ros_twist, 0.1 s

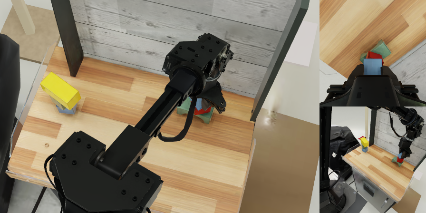R 356 -111 83, 4 -1 -100, 70 71 2, 28. Camera 6 -120 846, 38 9 -92, 23 -97 0

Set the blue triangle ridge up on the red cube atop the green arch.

twist: {linear: {x: 0.000, y: 0.000, z: 0.000}, angular: {x: 0.00, y: 0.00, z: 0.00}}
gripper: {position: 0.000}
